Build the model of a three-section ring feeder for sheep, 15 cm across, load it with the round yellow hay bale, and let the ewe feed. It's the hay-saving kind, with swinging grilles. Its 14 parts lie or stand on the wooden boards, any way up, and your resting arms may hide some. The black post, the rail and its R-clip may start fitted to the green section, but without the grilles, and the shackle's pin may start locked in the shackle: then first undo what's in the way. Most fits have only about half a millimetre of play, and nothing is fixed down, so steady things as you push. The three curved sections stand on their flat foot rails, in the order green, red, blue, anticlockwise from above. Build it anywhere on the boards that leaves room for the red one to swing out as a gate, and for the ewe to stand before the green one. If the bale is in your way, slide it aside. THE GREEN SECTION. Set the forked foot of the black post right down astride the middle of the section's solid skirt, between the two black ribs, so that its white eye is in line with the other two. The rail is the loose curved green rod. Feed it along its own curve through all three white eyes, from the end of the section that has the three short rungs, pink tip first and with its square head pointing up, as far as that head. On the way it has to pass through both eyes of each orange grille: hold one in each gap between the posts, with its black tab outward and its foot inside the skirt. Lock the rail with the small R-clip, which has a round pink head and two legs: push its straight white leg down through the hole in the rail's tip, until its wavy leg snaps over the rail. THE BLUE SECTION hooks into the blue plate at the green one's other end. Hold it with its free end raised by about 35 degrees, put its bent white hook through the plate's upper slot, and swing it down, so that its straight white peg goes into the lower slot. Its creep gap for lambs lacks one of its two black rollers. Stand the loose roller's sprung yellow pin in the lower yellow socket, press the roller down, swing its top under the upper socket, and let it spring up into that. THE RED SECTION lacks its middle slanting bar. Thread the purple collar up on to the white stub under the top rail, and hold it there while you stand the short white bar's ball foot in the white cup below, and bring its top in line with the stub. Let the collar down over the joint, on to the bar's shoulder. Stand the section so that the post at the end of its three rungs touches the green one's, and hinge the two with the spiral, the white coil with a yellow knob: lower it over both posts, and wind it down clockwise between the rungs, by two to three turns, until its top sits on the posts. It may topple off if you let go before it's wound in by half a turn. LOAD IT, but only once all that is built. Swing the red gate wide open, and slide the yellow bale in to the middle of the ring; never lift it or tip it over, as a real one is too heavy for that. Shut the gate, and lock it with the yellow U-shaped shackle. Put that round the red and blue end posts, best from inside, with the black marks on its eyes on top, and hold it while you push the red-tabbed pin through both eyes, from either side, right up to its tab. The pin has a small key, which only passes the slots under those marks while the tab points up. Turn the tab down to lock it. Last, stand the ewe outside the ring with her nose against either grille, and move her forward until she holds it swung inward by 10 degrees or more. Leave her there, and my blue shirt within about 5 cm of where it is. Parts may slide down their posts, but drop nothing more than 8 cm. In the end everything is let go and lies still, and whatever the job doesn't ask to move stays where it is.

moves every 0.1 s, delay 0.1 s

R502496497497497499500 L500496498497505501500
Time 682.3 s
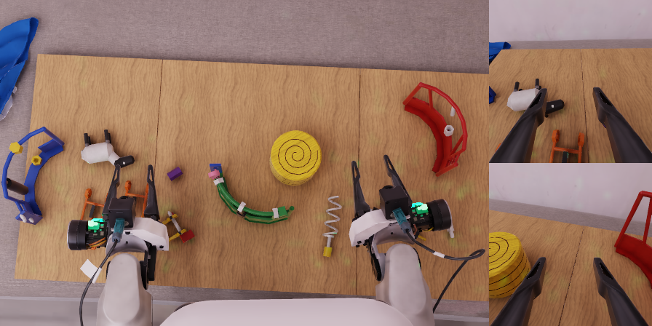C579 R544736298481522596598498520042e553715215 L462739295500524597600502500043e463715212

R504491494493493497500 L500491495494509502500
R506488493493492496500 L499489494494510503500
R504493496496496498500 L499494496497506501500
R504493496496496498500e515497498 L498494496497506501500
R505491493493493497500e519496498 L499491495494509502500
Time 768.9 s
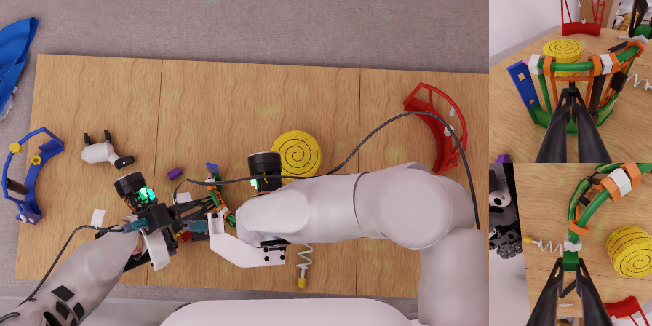C579 R507731272500600500490500600011e546665269 L492738283589515543544499410005e440704234

R496500500500505500490
R496500500500506500490
R496500500500505500490
R497500500
hold
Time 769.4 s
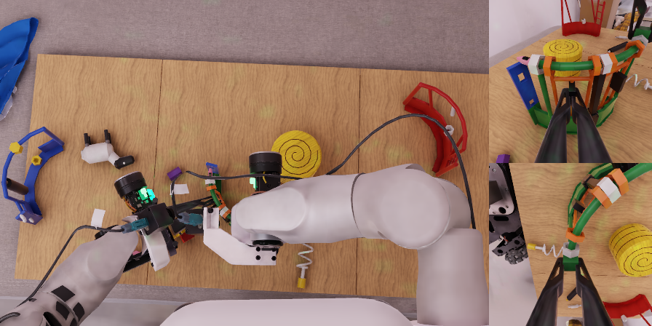C579 R506731272500600500499500600011e546666269 L492738283589515543544499410005e440704234

hold
hold
R499499500 L499498500
R499498500 L499496500
R497498500500501500490 L497497500
R495499500 L496498501501501500496
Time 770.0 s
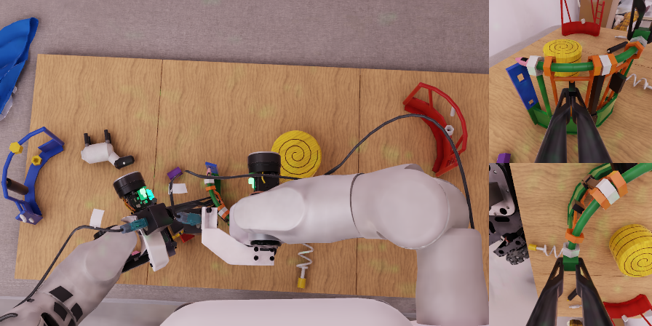C579 R505731272500600499500501600011e545666269 L491738282589516543544499410005e439703233

R494500500500502500490 L495499501
R494500500 L494499502501501500496
R494500500 L495499502500502500496
R497500500 L497499501
R497500500500501500490e502506500 L498499501
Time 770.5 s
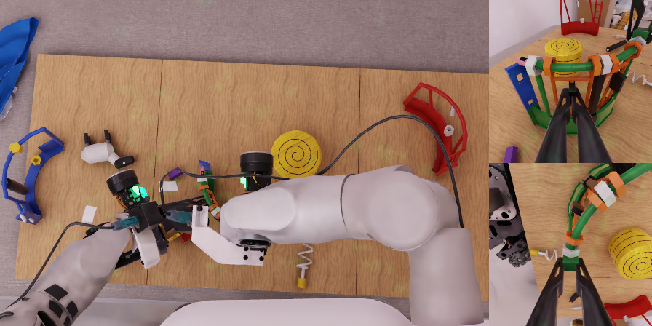C579 R503731272500600500502500600011e543667269 L489737283590516541542499409005e438702234

R496500500e501507500 L497499501
R496500500499502501490 L497499501501501499496e498495506
R497499500 L497499501e498495507
R497499500 L498499501
R497500500 L497499501500501501496
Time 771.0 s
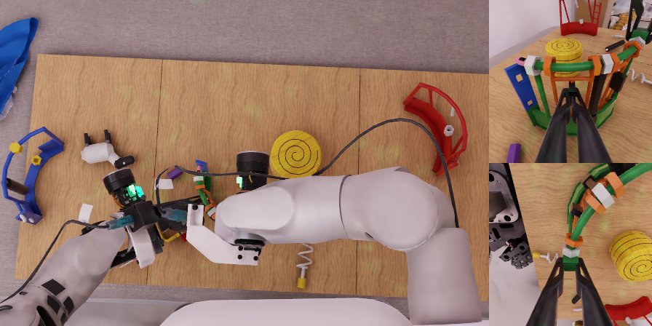C579 R501730272500600499504501600011e543669269 L488737283590515540541499409005e438701236

R497500500500501500490 L497499501
R497500500 L497499502
R497500500 L497499502501501500496
R498500499e501507500 L498499501
R498500499500501500490e501508499 L498500501
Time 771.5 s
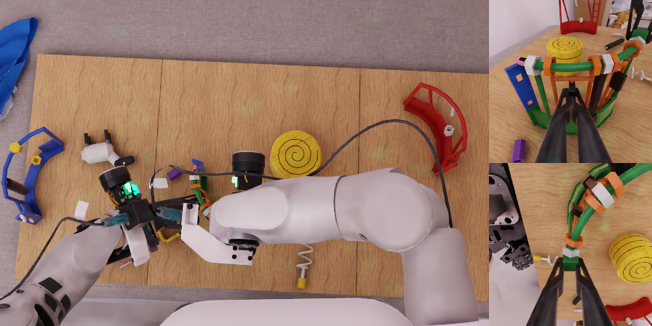C579 R500730272500600499505501600011e542669268 L486737283591516539539499408005e437701236

R497501499 L498500501500501499496
R498500500 Le499496506
R499501501 L500501501e500496506
R499502501 L499502501
hold
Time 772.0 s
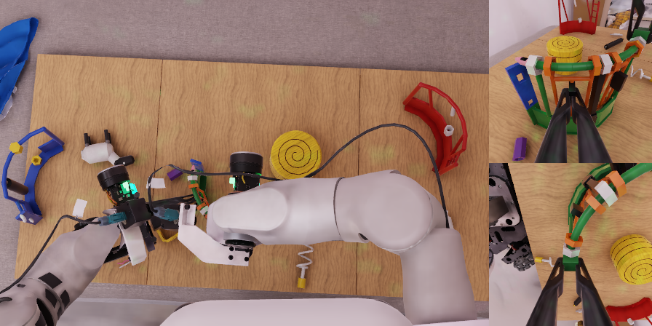C579 R499731272500600499506501600011e542671268 L485738283591515538538499408005e437700238

hold
hold
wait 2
R500500500500500500515 L501500500500500500514
R500500500500500500515 L500500500500500501510
R500500500500500500512 L500500500500500501507
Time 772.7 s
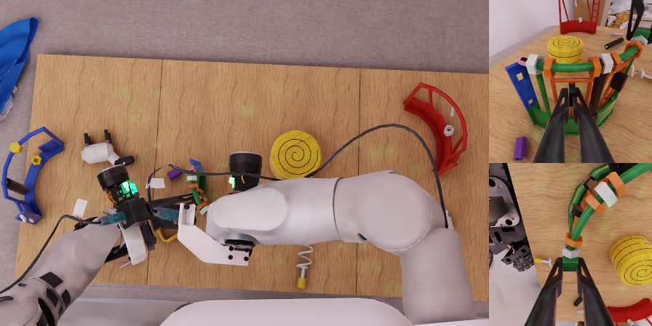C579 R499731272500600499506501600018e541672268 L486738283591515538538499408011e438700238

hold
hold
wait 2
R500496500 L497500499
R500493500 L494499498
R500491500 L494499497
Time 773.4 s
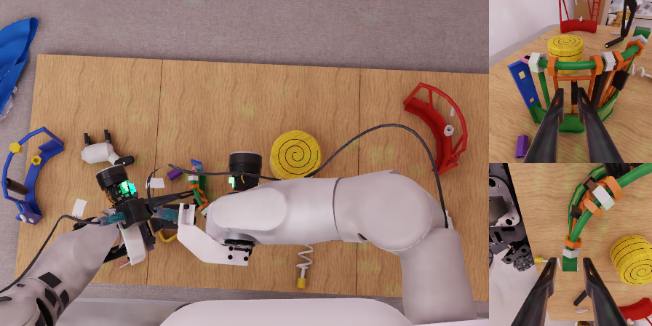C579 R499730272500600499506501600024e541671268 L485738283591516538538500408014e437699238

R501491500 L494500496
R500492500 L495500496
R500493500 L495500497
R500494500 L496500497
R500495500 L497500497
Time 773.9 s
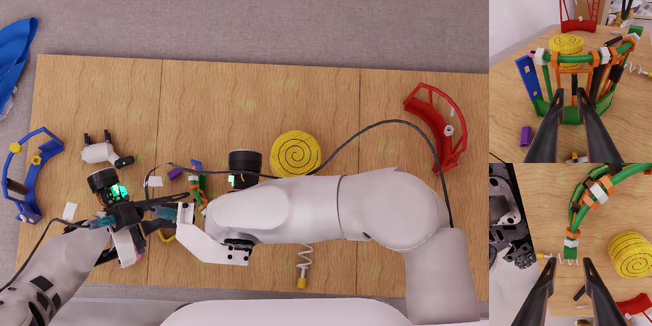C579 R499727272500600499506501600024e542669268 L482737282591516538539500408014e435698237

R500497500 L498499498
R501498500 L497498498
Re503504500 L497497498e496494503
Re503505500 L498498498e496494504
L499497499
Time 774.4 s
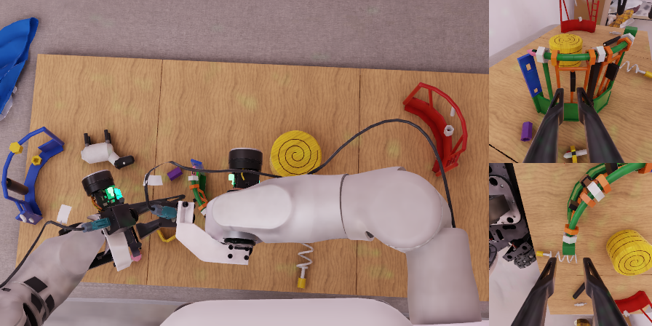C579 R499726272500600500506500600024e543669269 L481737281591516538539499408014e434697237

L498497499
L498498499
L498498499
L498498499
L498498500
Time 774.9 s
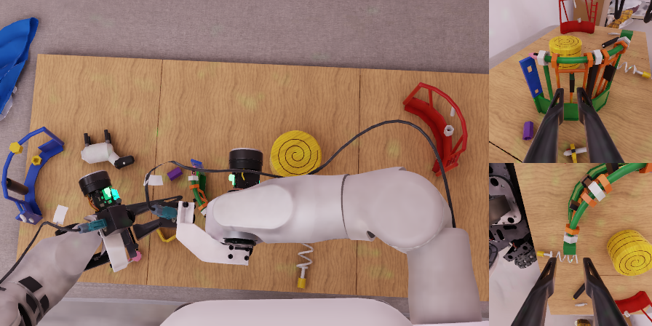C579 R499726272500600499506501600024e543669269 L480735281591516538538500408014e432695237

L498497500
L498497499
L498497499
hold
hold
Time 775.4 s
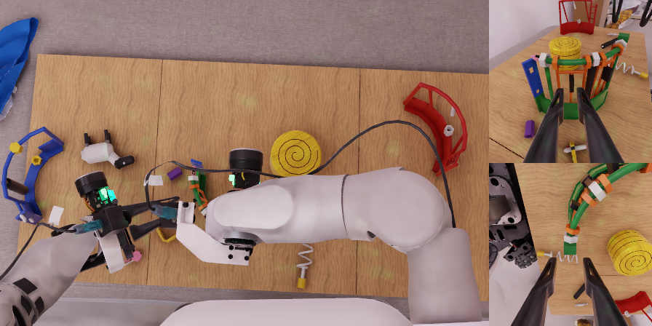C579 R499726272500600499506501600024e543670269 L479734280591516538538499408014e431694236

hold
hold
L499502506501497502514
L498503512501495504514
L498503515501494505508
